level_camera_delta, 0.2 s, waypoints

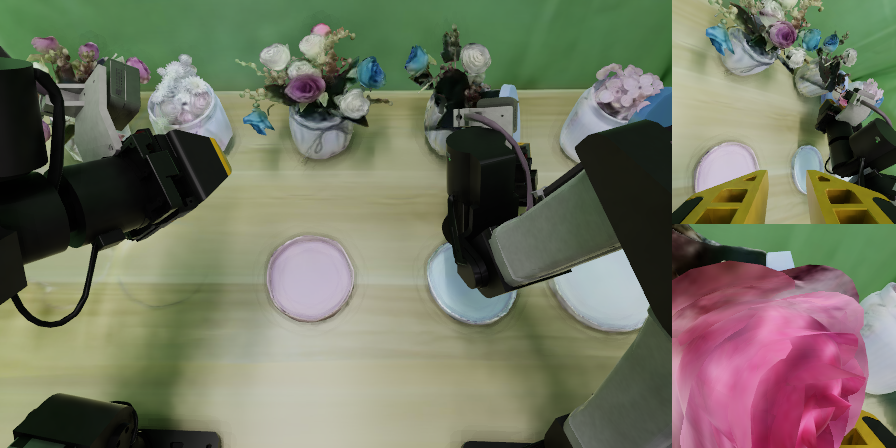R 221 515 387, 45 34 83, 86 -43 -29, 13. L -119 352 246, 56 54 62, 71 -71 -2, 20. Camera 575, -1 88 47, 100 1 0

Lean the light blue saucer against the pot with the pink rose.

R499501499499499500523 L499500500499500499501
